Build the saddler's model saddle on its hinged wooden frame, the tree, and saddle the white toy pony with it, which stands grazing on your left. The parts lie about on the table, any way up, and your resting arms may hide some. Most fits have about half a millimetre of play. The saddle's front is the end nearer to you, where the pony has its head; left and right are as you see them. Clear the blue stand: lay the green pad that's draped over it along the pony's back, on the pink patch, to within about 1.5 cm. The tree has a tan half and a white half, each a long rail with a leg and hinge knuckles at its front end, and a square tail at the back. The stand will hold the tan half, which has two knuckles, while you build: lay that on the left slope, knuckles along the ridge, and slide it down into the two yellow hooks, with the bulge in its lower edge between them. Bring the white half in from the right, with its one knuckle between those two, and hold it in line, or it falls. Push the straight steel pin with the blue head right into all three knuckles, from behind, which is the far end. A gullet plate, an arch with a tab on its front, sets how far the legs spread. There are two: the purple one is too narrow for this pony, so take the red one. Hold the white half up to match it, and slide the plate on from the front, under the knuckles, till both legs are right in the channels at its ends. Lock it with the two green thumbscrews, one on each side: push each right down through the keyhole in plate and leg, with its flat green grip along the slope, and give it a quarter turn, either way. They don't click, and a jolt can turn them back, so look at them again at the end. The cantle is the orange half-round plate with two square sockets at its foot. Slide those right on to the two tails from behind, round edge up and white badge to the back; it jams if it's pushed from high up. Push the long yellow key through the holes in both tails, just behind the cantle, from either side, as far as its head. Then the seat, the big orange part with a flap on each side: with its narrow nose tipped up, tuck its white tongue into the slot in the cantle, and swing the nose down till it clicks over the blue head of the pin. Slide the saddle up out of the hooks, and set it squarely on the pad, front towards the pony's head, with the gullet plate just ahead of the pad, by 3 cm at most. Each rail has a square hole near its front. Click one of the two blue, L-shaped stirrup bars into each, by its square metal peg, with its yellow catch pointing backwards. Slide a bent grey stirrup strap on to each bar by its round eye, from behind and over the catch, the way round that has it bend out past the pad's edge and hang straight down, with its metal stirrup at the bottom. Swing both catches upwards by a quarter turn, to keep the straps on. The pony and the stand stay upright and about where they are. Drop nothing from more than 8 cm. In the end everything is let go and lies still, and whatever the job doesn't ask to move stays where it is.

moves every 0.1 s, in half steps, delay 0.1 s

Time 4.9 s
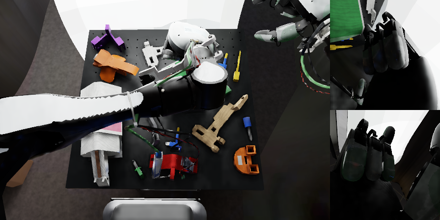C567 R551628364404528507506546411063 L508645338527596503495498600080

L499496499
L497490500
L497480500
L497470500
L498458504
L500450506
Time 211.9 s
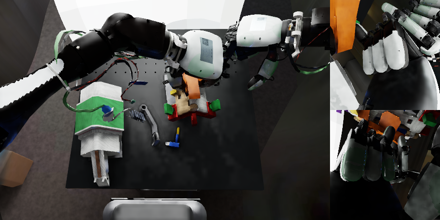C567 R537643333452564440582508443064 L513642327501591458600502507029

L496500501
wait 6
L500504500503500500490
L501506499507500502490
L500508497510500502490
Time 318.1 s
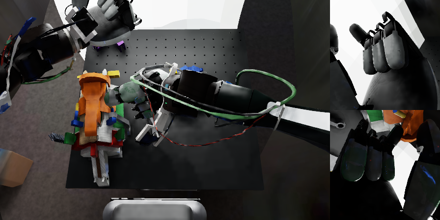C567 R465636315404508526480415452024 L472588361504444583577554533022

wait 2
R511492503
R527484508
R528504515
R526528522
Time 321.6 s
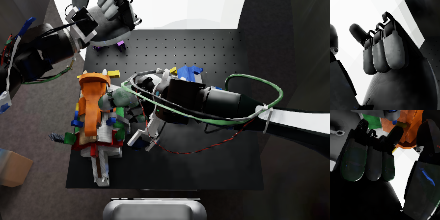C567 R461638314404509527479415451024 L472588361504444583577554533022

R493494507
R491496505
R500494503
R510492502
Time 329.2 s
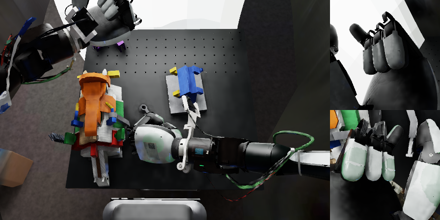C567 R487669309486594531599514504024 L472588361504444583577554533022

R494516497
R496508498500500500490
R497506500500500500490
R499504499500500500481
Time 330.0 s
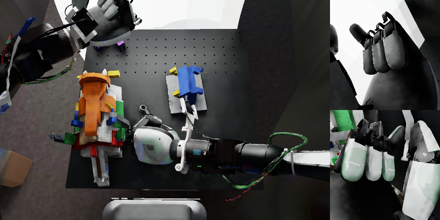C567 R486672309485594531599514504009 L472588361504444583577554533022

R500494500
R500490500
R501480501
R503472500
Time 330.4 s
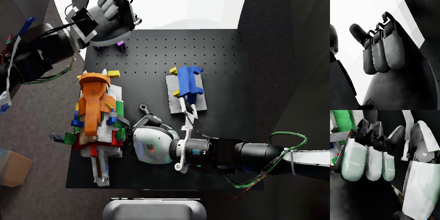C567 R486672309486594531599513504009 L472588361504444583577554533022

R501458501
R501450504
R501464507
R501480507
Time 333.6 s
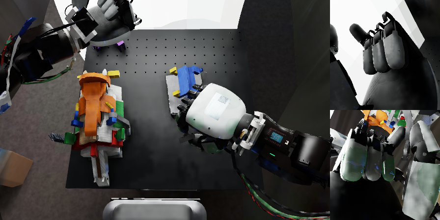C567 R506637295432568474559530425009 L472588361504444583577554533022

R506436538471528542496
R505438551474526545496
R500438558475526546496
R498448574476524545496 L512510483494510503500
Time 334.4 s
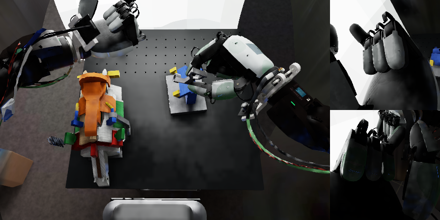C567 R507618319401506489512515402009 L477594355515457589578560516022

R486478563488512528496 L551554406455518493500
R489482549491508522496 L554562398456520495500
R489484538494506520496 L555568395462524498500
R491490522498504510496 L552566403479526504500
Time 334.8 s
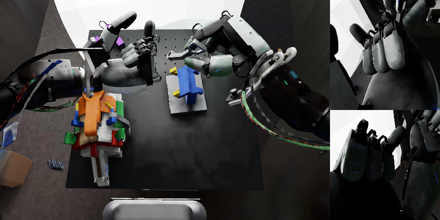C567 R506614330401487498501507400009 L487604339526483595580558488022

R494496508 L551566415493526510500
R496496501 L544558436501520513500
L539548451505516511500
L531526487506510506500
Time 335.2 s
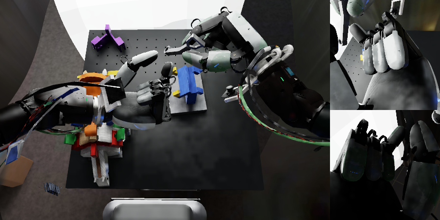C567 R505613332401484499500506400009 L496615324541489591574562474022

L528510518
L523500527
L518496530
L512498516
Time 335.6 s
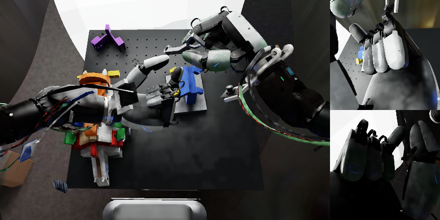C567 R505613332401484499500507400009 L501617325544489589572564472022

L507500504
hold
hold
hold
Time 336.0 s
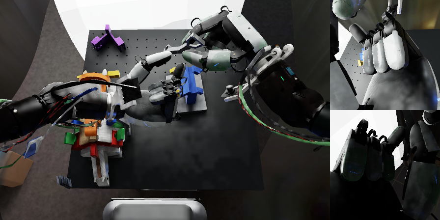C567 R505613332401484499500507400009 L502617327544488589572564472022

L504498513501496499500
L505498523500492497500
L507498521500492497500
L508498517
L510498516
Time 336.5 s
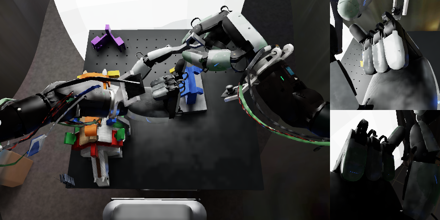C567 R505613332401484499500507400009 L502617330541488590574563475022

L510498516
L510498516
L508498514
L508498511
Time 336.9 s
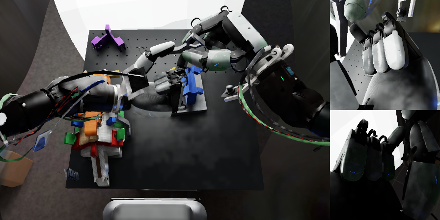C567 R505613332401484499500507400009 L504617333540488591574563476022

L507498507500502500476
L503500503500502500476
L501500501500502500487
L501500501500500500494
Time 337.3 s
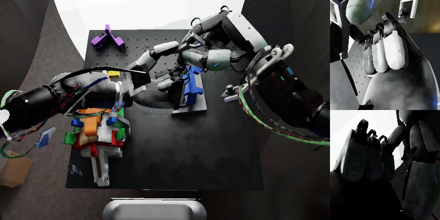C567 R505613332401484499500507400009 L504617334541488590574563475011

L500500503500500500494
L500498500500500500494
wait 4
R500502500500500500521
R499502499500500500521
R499502499500500500514
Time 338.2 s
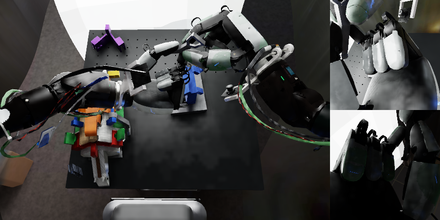C567 R505613332401484499500507400012 L505616334541488590574563475011

R499502499499500499509
R500502500499500499507
R500500500499500501506
R500500500500500500505
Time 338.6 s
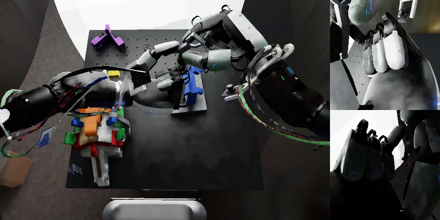C567 R506613332401484500499507400018 L505616334541488590574563475011

hold
R513504499
R523506500
R520508500
R524510505
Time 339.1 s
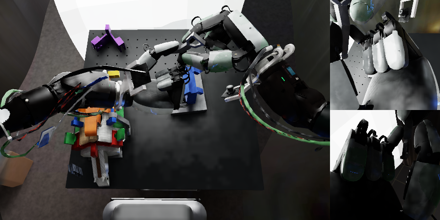C567 R506612332401483498501507400019 L505616334541488590574563475011

R523508500
R521508502
R521508502
R521508502
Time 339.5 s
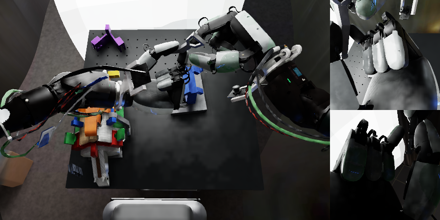C567 R509613332401483499500507400019 L505616334541488590574563475011

R521508502
R518508502
R513506502
R506504500
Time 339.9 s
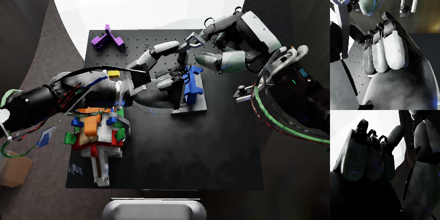C567 R512614332401483499500507400019 L505616334541488590574563475011

R503504500
hold
hold
R503504500
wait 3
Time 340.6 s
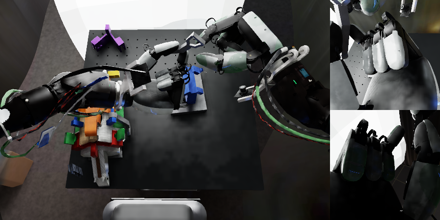C567 R513614332401484499500507400019 L505616334541488590574563475011

hold
L494492503507502502494
L490484504513506505494
L479474507520508509494
L470468512524508510494
L450460515536512518494
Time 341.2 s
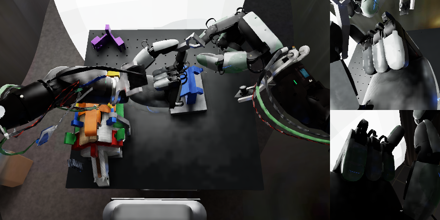C567 R513614332401484499500507400019 L503613333547481586569568477011

L433454514545516526494
L408462522545514532494
L389468526542512535494
L372488528535506539494
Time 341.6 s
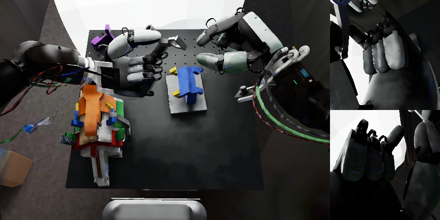C567 R513614332401484499500507400019 L492608334564469570551586492011

L362496527527500540494
L360506521523498539494
L361508517520496536494
L377506513530500532494
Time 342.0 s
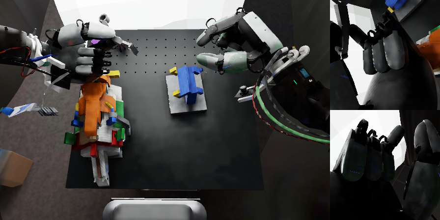C567 R513614332401484499500507400019 L468609338576476561523597510011

L395500506540506528494
L428496506548508524494
L452494505550510521494
L459500503552510522494
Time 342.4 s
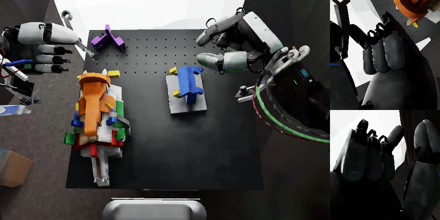C567 R513614332401484499500507400019 L450611339585477548503593538011

L460508502550508527494
L455518502549506534494
L449524502547504535494
L450530500544504538494
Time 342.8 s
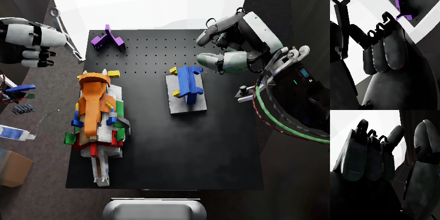C567 R513614332401484499500507400019 L443613340592481533490573568011

L451536498543504542494
L461546491537508545494
L468556487533512546494
L481570477529518550494
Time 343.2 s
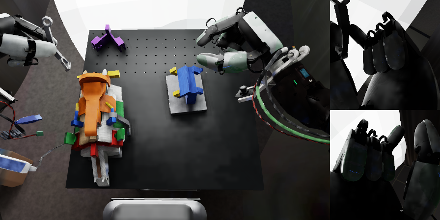C567 R513614332401484499500507400019 L435620340597501525477544587011

L486580471526520550494
L490592457522524549494
L490600446517526550494
L486588442513524546494
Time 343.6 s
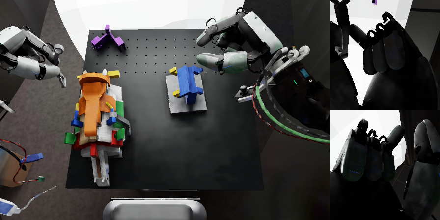C567 R513614332401484499500507400019 L433635335594530514480519596011

L484572443511520534494
L483558447508518528494
L478554449508516528494
L494542462504510518494
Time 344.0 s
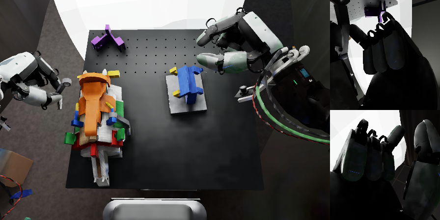C567 R513614332401484499500507400019 L430648325586551505490507599011

L509534472500506508494
L522524485
L524518491
L523516492
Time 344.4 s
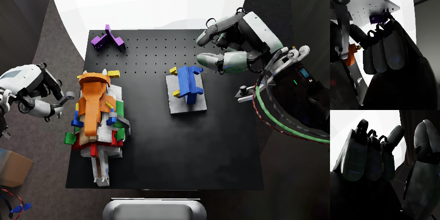C567 R513614332401484499500507400019 L430653321582557503493504600011

L519512493
L511508497
L507504499
hold
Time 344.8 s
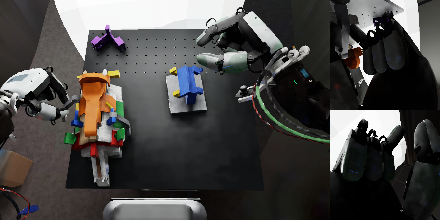C567 R513614332401484499500507400019 L433655320582557502494505600011

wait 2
L500500494501500499494
L499498493503502500494
L497498489
L497500489500500500494
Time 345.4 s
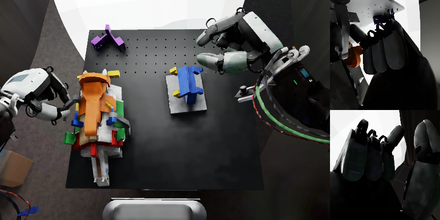C567 R513614332401484499500507400019 L433655320583556503494504600011

L497500491
L497500491
L497498491
L497500491
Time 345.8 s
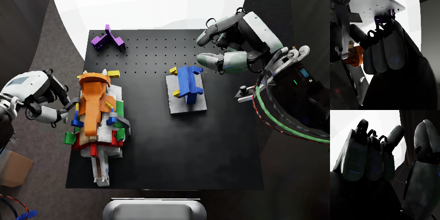C567 R513614332401484499500507400019 L433655319583556502495504600011

L496500493
L497500494
L497500491
L497500489
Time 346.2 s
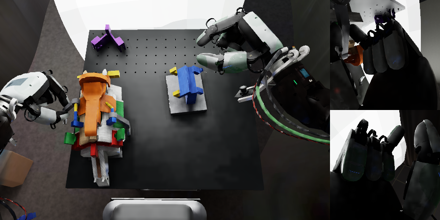C567 R513614332401484499500507400019 L433655318583556503494503600011

L499500487
L499502487
L500502486
L500504486
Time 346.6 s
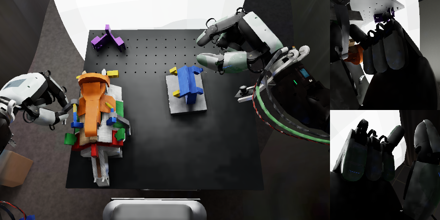C567 R513614332401484499500507400019 L433654317583555504494502600011

L502504487
L500504489
L500504492
L500504492
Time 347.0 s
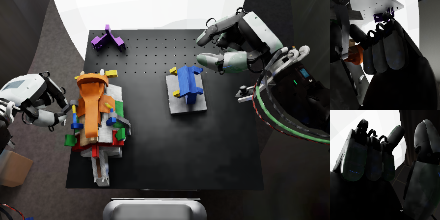C567 R513614332401484499500507400019 L433654316583555505493502600011

L502504493
L502504493
L502504493
L502504493
L502504493
L502504493
L500504494
L502504496
L502504496
L502504496
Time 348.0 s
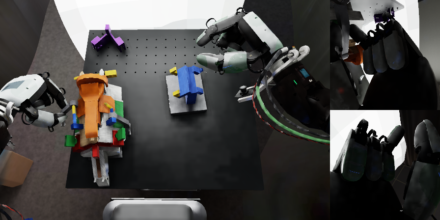C567 R513614332401484499500507400019 L433654316583556504493502600011

L502502496
L502504496
L502504496
L502504496
L502504496
L502504496
L499500501503496503495
L497498506508492503495
L501496504506494500495
L501496507507492502495
L500492511510490502495
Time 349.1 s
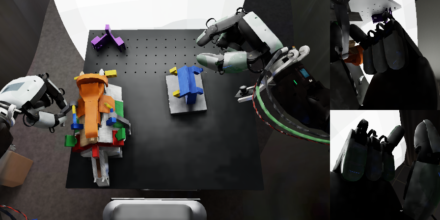C567 R513614332401484499500507400019 L432654316581558508490499600011

L503490511511488500495
L500488514513488502495
L500490511509492497495
L500492508506496497495
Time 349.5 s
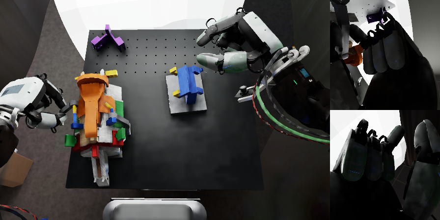C567 R513614332401484499500507400019 L432654317579559516485494599011

L497494508
L497494508
L496494507
L496494507
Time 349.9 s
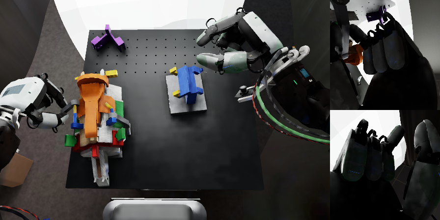C567 R513614332401484499500507400019 L433654317579559517484493599011

L494494508
L494494508
L494494508
L494494508
L494494508
L494492508
L494492508
L490490513501496501495
L487488515501496504495
L490486518501496504495
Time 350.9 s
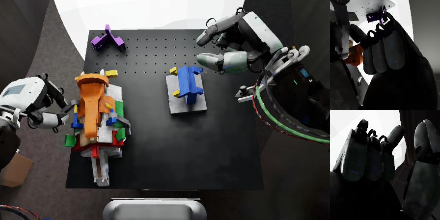C567 R513614332401484499500507400019 L433654317578560516484494599011

L490486518
L494486511
L496490504503498500495
L496492501
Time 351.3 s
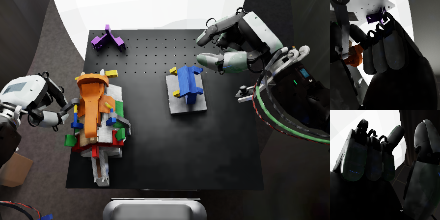C567 R513614332401484499500507400019 L432654317578561515484495599011

L494492500
L494492500
L493492501
L493492504
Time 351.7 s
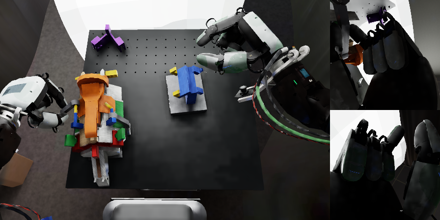C567 R513614332401484499500507400019 L433654316577561515484495599011

L493494504
L493494501
L493494498
L493494498
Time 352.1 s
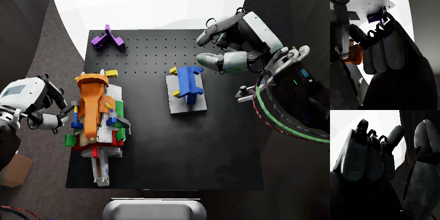C567 R513614332401484499500507400019 L433653316577561516484494599011

L493494498
L493494498
L493494498
L493494501
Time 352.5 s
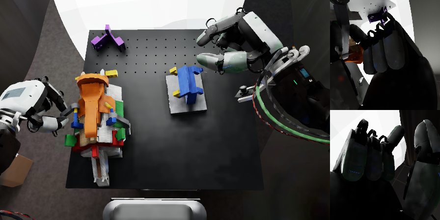C567 R513614332401484499500507400019 L433654314578561516484494599011

L493494504
L493494507
L491494508
L493494507
L493494507
L491494508
L493494507
L493494507
L491494508
L493494507
L493494507
L491494508
L493494501503500497495
L494496494503502494495
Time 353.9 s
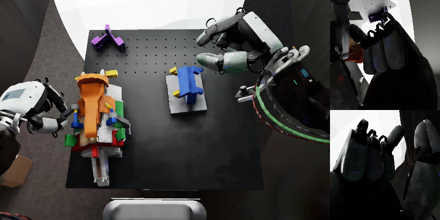C567 R513614332401484499500507400019 L433653313578560516485495599011

L489498491
L487498490503500497495
L493498490503500494495
L495502489503500494495
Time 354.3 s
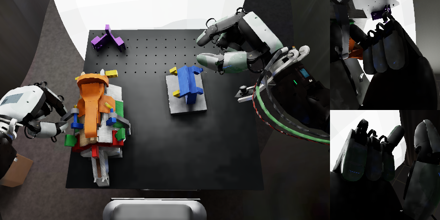C567 R513614332401484499500507400019 L434653311581557514486494599011

L494502497
L496502496502498496495
L497502494502498496495
L494502497
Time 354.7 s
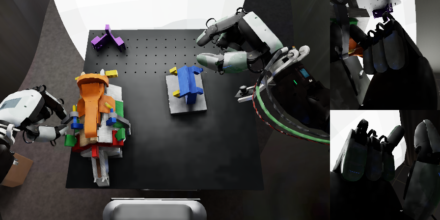C567 R513614332401484499500507400019 L434654309583553515487494599011

L496500496502498496495
L499500493502498493495
L496502496
L497502503503498492495
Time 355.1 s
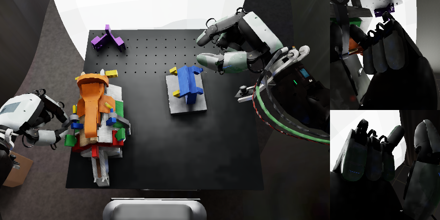C567 R513614332401484499500507400019 L435654307585550515486494599011

L497502506506498486495
L496504507504500490495
L491502508
L491498508
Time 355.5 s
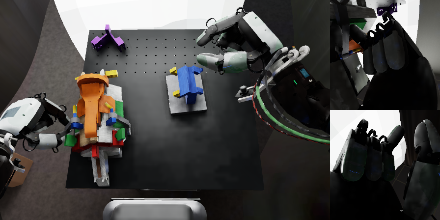C567 R513614332401484499500507400019 L436655305589543514487495599011

L491496508
L493496510
L493496510
L493496510
L493496510
L493496510
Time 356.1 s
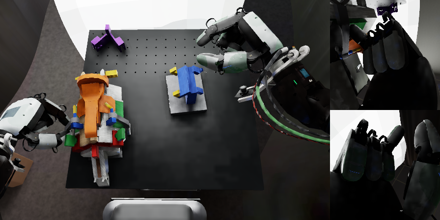C567 R513614332401484499500507400019 L436655306589543514487495599011

L494498506
L496498504
L496498504
L496498504
L496498504
L498496504
L498496504
L497498503
hold
L497498503
L497496503
L497498503501498501517
L497498503501498501517
